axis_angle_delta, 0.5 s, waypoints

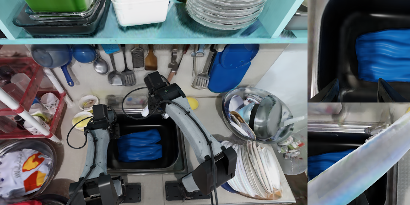R 313 -40 365, 42 -1 -91, 2 -100 1, 0. L 259 194 236, 36 2 -93, 7 -100 0, 42. Camera -88 13 1002, 56 -4 -83, -5 -100 1

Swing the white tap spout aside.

right position: 4.2 2.5 0.9; rotation: 0.20 -0.80 -0.57 2.6
left position: -0.5 -0.1 -7.6; rotation: -0.05 0.84 0.54 3.9; gripper: 4.1
